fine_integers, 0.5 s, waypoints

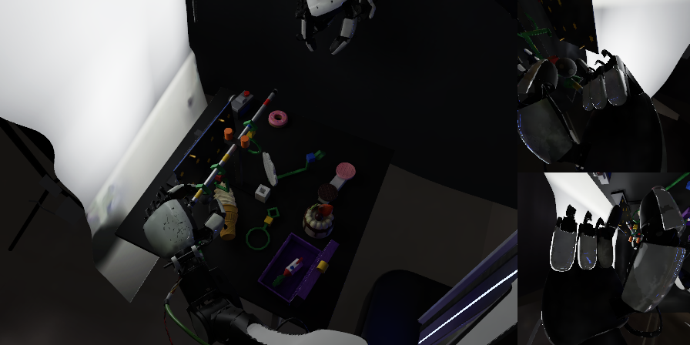R 429 -293 200, -12 56 -82, -98 -21 0, 30, tips 36 99 71, 38 44 76, 22 74 7, 37 72 -7, 50 71 -23. L 523 124 126, -9 -98 -16, 95 -13 29, 29, tips 25 -97 78, 24 -43 79, 19 -76 9, 34 -74 0, 49 -77 -18. Camera 273 443 832, 21 -50 -84, -92 -40 0
42948,-29257,19964,-20825,16890,6596,2988,3562,9877,7086,3789,4393,7609,2189,7427,668,3744,7219,-660,4954,7147,-2254,52263,12362,12603,15306,10252,-9801,2850,2455,-9726,7768,2444,-4252,7941,1896,-7582,897,3444,-7432,18,4881,-7728,-1827

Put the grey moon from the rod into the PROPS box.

43029,-29348,19948,-20820,16819,6608,3489,3571,9753,7059,3792,4475,7584,2189,7427,668,3743,7219,-661,4954,7147,-2254,52846,18140,12704,15333,10245,-9778,0,2455,-9726,7768,2444,-4250,7941,1896,-7582,897,3444,-7432,18,4880,-7728,-1829
